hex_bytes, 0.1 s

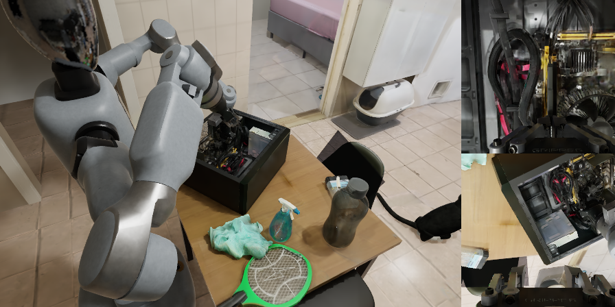R 6 476 691, 32 77 56, -58 -31 76, 47. L -22 887 1032, 3 100 5, -83 0 55, 4. Camera 973, 0 66 75, 100 0 0

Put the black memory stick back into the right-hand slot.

8008008008008008008A97FD801824800800800FFF
